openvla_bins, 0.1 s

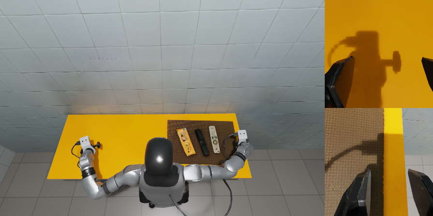R 494 212 1117, 18 -9 98, 98 -10 -18, 42. L -435 231 1067, -25 -17 95, 92 -33 18, 79. Camera 1123, -2 -53 -85

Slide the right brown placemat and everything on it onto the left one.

124 128 121 132 120 131 255 128 128 128 128 128 128 253
